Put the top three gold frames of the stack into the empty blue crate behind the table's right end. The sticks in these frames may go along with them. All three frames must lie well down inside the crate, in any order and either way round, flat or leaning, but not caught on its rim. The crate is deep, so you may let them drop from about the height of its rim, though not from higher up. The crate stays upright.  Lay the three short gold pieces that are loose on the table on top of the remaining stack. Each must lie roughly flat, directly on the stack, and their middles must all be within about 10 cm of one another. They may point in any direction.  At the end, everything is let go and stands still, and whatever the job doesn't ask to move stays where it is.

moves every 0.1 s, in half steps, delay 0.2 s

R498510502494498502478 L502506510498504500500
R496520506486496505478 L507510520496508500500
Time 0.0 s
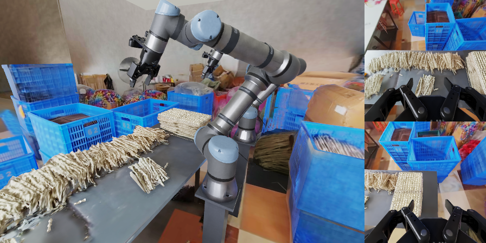C520 R543529585459588522549501587088 L453525430455586525551502586088

R491548512468492509478 L516524547492522498500
R485572521451488514490 L523538573488534497500
R481592527437486519487 L537558610482552495500
R479606531427482521500 L546574642476566493500
R478612535421482526500 L555588666472576493500
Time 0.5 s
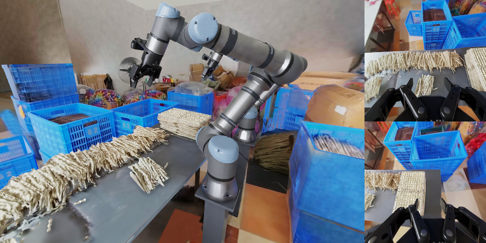C520 R542534586456589511546512588065 L454527435458587526558504581088

R478614537417482526500 L562596681468584493500
R478614539415482528500 L567600691468588493500
R478614541415482528500 L569602695466590494500
R480616541413482528500 L569604699466590492500
R480614541413482528500 L571604699466592492500
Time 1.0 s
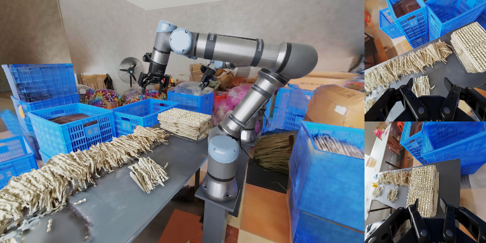C520 R538551591448580471534551579065 L462540459471592527585511552088

R478614541415484528500 L569602699466592494500
R478614541415484528500 L571604699466592494500
R473616533417484526500 L569604699466592494500
R471618525419484526500 L569604699466592494500
R468618507423486523500 L564598687468586493500
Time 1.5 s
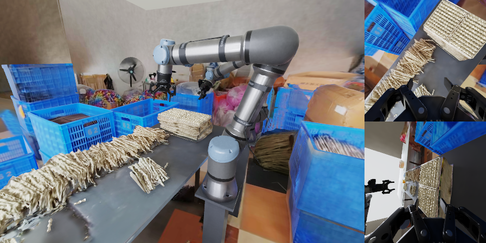C520 R535568596444551435518584551065 L472556489487597519599512505088

R466618494429488521500 L560592676470580493500
R463610476439490519500 L553578648474568493500
R462602464447492514500 L546568626478558495500
R466582463460494512500 L534552595484544497500
R473564467470496507500 L525538571488534497500
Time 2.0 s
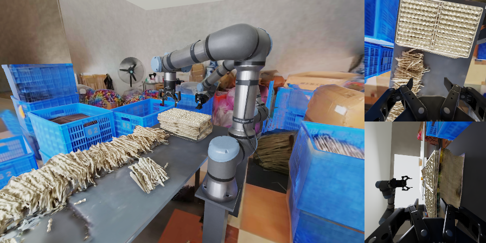C520 R531586597447515417504599515065 L481570516496600507592506461088

R481542477482496505500 L516524545492522498500
R487526485490498502500 L509514528496512498500
R494514492 L505506514498506500500
R496508496 L502504508
R498504498
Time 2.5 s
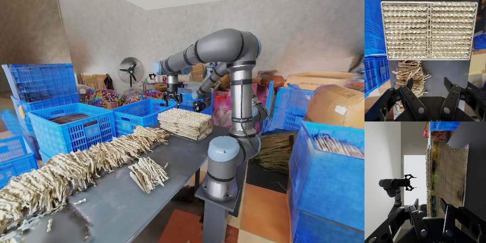C520 R527595592448501414500600501065 L484575526499600501584502446088

hold
hold
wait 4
R498500492500500500491 L502512498
R495500482500500500491 L502524498
R495500474500500500491 L506560498
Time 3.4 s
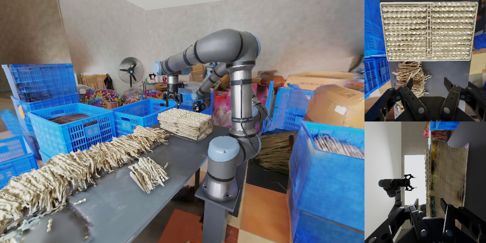C520 R527596592448500414500600500065 L485576527498600501584502446088

R495498468 L508594500
R495498474 L510622500
R497498482 L512640499
R498498490 L512634499
R500498494 L512622501
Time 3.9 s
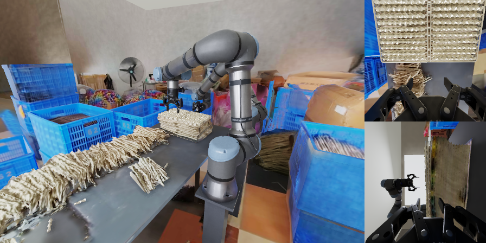C520 R526596589448500414500600500056 L485583527498600501584502446088

L516590509
L519562517
L523536525
L523520529
L525510533
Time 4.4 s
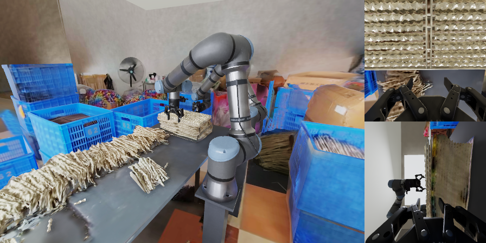C520 R526596587448500414500600500056 L487601528498600501584502446088

L526504537
L530500545
L534500549
L536500554
L539500558
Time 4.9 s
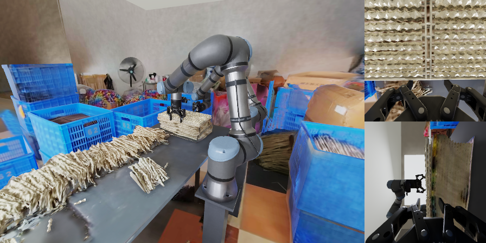C520 R526595587448500414500600500056 L491603534498600501584502446088

L536500552
L532500547
L523500533
L515500521
L504498504
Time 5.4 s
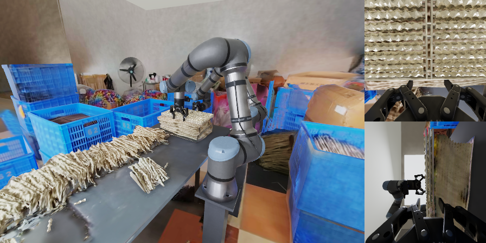C520 R526595587448500414500600500056 L496603542498600501584502446088

L496496490
R500500500500500500460 L483480469
R500500500500500500460 L470464451
R500500500500500500460 L463450442
L461444440
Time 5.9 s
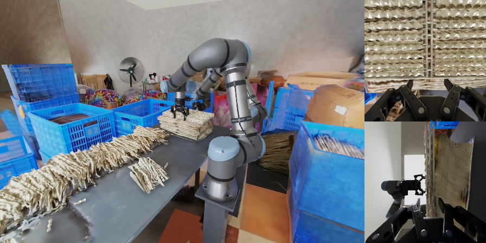C520 R526595587448500414500600500056 L497602542498600501584502446088

R500500500500500500460 L468450449
R500500500500500500468 L474460459
R500498500500500500475 L485472471
R500498500500500500475 L491484480
R500498500500500500475 L495490486
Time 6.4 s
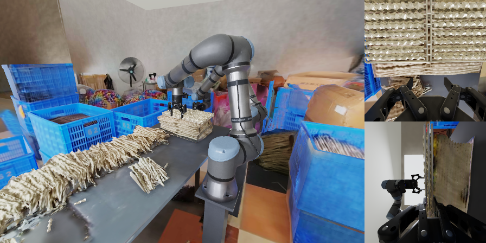C520 R526595587448500414500600500025 L492595535498600501584502446088

L498496492
L498498494
L498498494
L498500496
L500500496
hold
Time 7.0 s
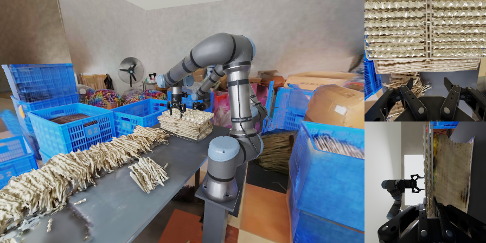C520 R526595587448500414500600500025 L491593533498600501584502446088

hold
hold
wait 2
R500490500 L494500492500498500460
R500478500 L487500481500496500460
R500444506502502498490 L470500449500492498460
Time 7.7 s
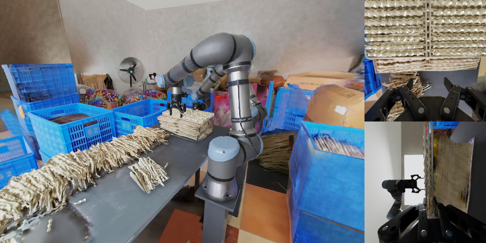C520 R526595587448500414500600500025 L491593533498600501584502446088

R499416512504502498490 L455500422500486498490
R496394544514508489490 L433502383500480498469
R493382574525512481490 L415502352500474500483
R489374613537520472490 L402504328500470500500
R484368641546524464490 L396504312500466500500
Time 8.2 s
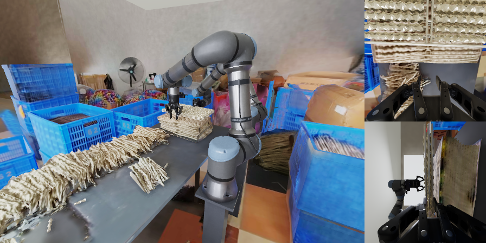C520 R526586589448503415501600502025 L485593524499600501587501450047

R467372664550532460490 L391504305500464500500
R450378678550540458490 L389504301500464500500
R418402682542548462490 L389504299500464500500
R390424683535554466490 L389504299500464500500
R362454674525560473490 L389504297500464500500
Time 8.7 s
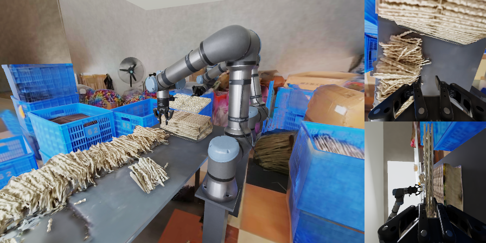C520 R522569610441531426521595523025 L469594497499600501594501466044

R341476665517564479490 L389504297500464498500
R325498656509564484490 L389504297500464498500
R318508650505566488490 L389504297500464498500
R314514646504566490490 L389504297500464498500
R312516644504566490490 L389504297500464500500
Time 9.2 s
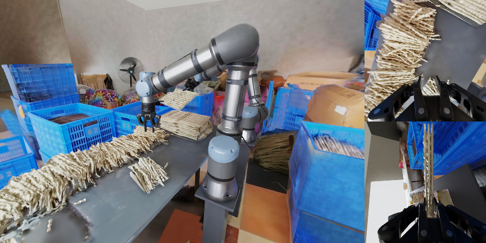C520 R502562636428550451543587526025 L452594467499600500599501484044

R312518642504566490490 L389504297500464500500
R312520642504564492490 L389504297500464500500
R312520642504564492490 L389504297500464500500
R312522642504564492490 L387502295500464500500
R314530640502564490490 L387504295500464500500
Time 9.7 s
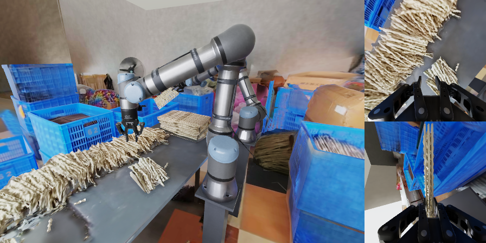C520 R477564656420555476554583513025 L437595439499600500600501501044

R314538638502566490490 L387504295500464498500
R321568626501564486490 L387504295500464498500
R329594616499562484490 L387504295500464498500
R346632593499556482490 L387504295500464498500
R363662572495552480490 L387504295500464500500
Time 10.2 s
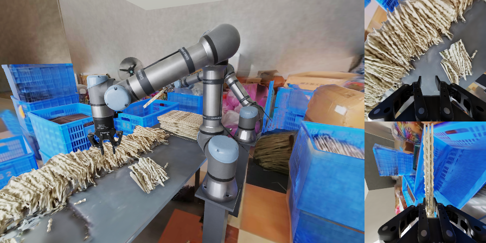C520 R447570680421561507561579493025 L418595406500600500598500522044

R382674553495544480490 L387504295500464500500
R398680539495540480490 L387506295500464500500
R417662528495532484490 L393522305500466500500
R431644521495528486490 L398538312500466498500
R449612514495520488490 L415572344500472498500
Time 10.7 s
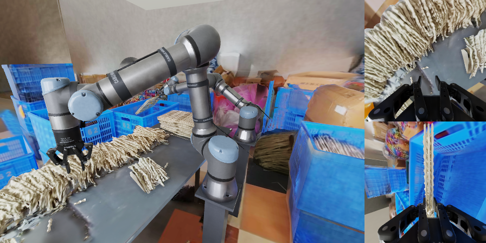C520 R427592691432569525564573476025 L401596376500600500592500540044

R460584510496514492490 L430600371500476498500
R474556503498508494490 L452614408500484500500
R484534501498506496490 L467620439500490500500
R490520498 L482602465500494500500
R494512498 L491582480
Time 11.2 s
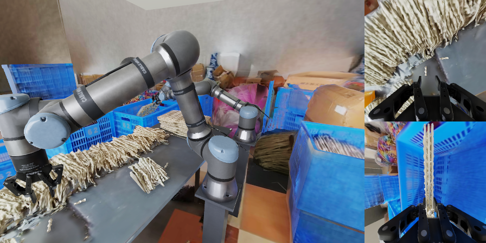C520 R420607694438573530565569468025 L389606354500600500586500552044

R496510496 L498556492
R496508496 L500534496
R498506496 L500520498
R498504498 L500512498
L500506500
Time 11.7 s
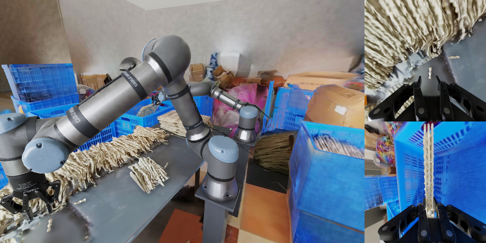C520 R419609694440573531565568466025 L387617350500600500585500553044

hold
hold
hold
hold
hold
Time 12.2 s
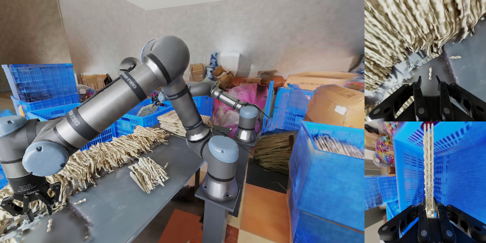C520 R419610693440574531565568466025 L387619350500600500584499554044

hold
hold
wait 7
R500500500500500500540 L504512502500502500500
R500502500500500500540 L508522504500506500500
R500502500500500500540 L512544505500508500500
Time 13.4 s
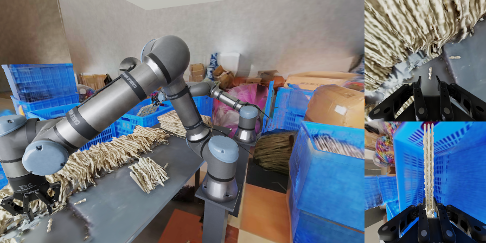C520 R419610693440573531565568466025 L387618350500600500584500554044

R500504500500500500540 L516566507500510500500
R508494504500500500540 L514570507500508500500
R514484505500500498540 L512568505
R535452514498504496529 L508556504
R553422522496506492523 L506544502
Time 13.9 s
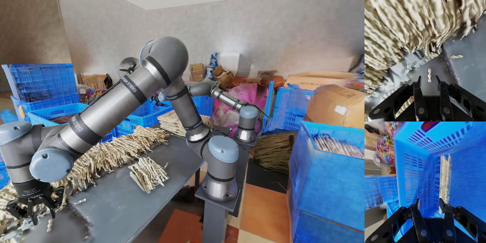C520 R419609694439573531565568466062 L388624351500600500586500550044

R580384535493510488521 L504532502
R600354544491512486511 L504522502
R610340547491514484500 L504514500
R612334549491514484500 L502510500
R602348544493514486500 L502508500500500498460
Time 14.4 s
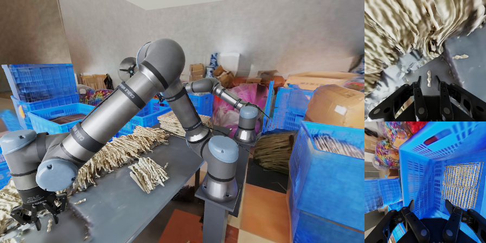C520 R428596698443576531566565463087 L389630351499600500587501549044

R590364540493512488500 L502506500500500498460
R571396529496510490500 L502506500500500498460
R553422522496508494500
R535452514498504496500 L500500500500500500469
R520472507 L502502502500500500483
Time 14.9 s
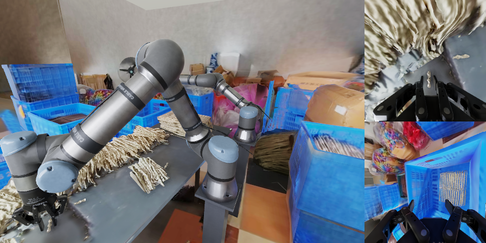C520 R442574704450581532568559456087 L389631351500600500587500549024

R512486503 L502500502500500500493
R506494502 L502500502500500500493
R504498500 L502500502500500500493
hold
hold
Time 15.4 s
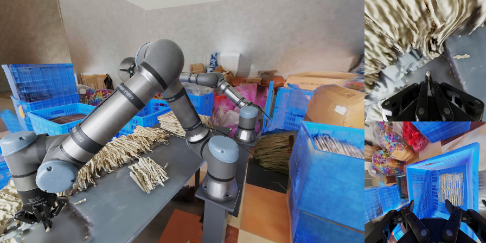C520 R445570705452581532568558455087 L389631351500600500587500549007

hold
hold
hold
hold
hold
hold
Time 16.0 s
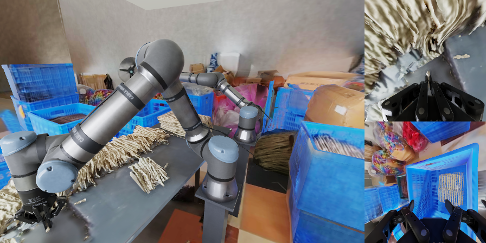C520 R445569705452582532568558455087 L389631351500600499587500549007

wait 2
L502488502
L502474502
L502436502
L500398500
L502350506
L507316512
L526310537500506500493
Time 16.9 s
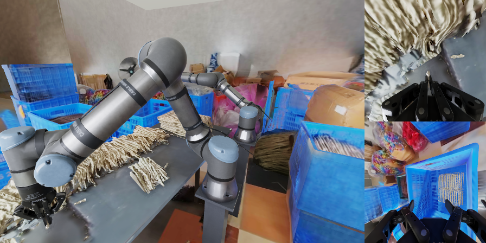C520 R445570705452582532568558455087 L389625351501600500587499549007

L543314560500510500493
L572350599500518502493
L596384632500522502493
L617424659500528502493
L632452676500530500493
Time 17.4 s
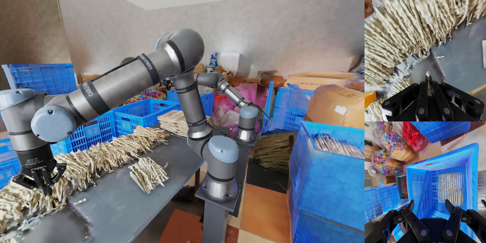C520 R445570705452582532568558455087 L394599358501600500589499546007

L638472686500532500493
L643482690500532500493
L645488692500534500493
L645490692500534502493
L645492692500534502493
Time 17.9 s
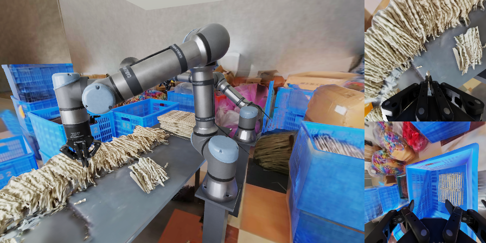C520 R445570705452582532568558455087 L413592384501600500595499532007

L647492692500534502493
L647492692500532502493
L647492692500532500493
L647494692500532500493
L647494692502532500493
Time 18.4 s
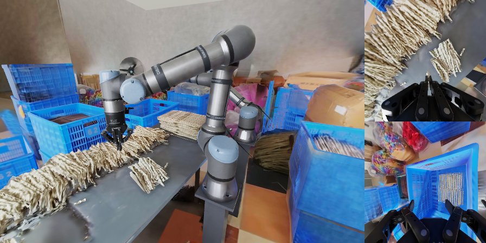C520 R445570705452582532568558455087 L434590413500600500599500515007

L647494692502534500493
L647492692502534500493
L647492694500534500493
L647492694500534502493
L649492694500532502493
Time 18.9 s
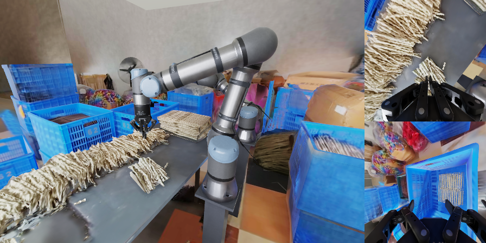C520 R445570705452582532568558455087 L455590442501600500600499498007

L649492692500532502493
L647490692500532502493
L645492692502534500493
L645492692502534500493
L647492694502534500493
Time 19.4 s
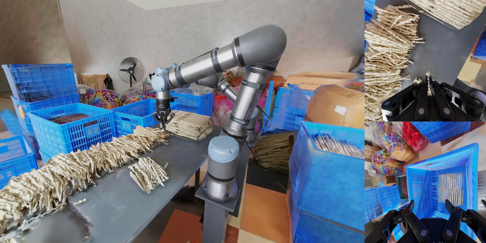C520 R445570705452582532568558455087 L477589472500600499598500481007

L647492696502534500493
L647492696502532500493
L647492696500532500493
L647492694500532500493
L638496682500530500493
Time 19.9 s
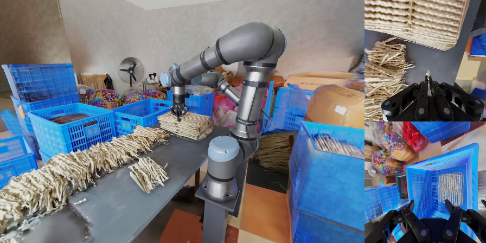C520 R445570705452582532568558455087 L498588501500600500593499464007

L632502668500530500493
L608526637502524500493
L587550610502520500493
L557562576502512500493
L536568548502508500493
